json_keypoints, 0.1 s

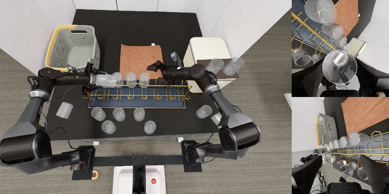R 373 -91 287, 40 70 -59, -17 -58 -80, 97. L 356 184 272, 34 -70 -63, 59 -36 72, 66. Camera 0 0 850, 40 -6 -92, -5 -100 4
{"right": {"points": [325.2, -174.4, 358.6, 383.1, -56.5, 334.2, 363.5, -124.6, 240.7]}, "left": {"points": [315.2, 268.2, 347.2, 381.1, 168.7, 302.6, 330.5, 199.6, 241.0]}}

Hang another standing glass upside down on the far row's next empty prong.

{"right": {"points": [315.5, -182.7, 361.2, 385.3, -70.7, 340.1, 350.3, -128.8, 244.0]}, "left": {"points": [310.7, 238.6, 354.6, 370.2, 132.7, 322.4, 326.0, 151.5, 265.4]}}
